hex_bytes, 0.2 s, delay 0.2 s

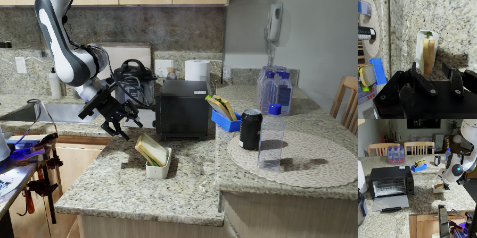R -159 377 932, 69 71 -12, -72 69 -2, 62. Camera 512, 0 33 94, 100 0 0

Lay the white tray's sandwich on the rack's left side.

83E7EE80E80D7FF801479
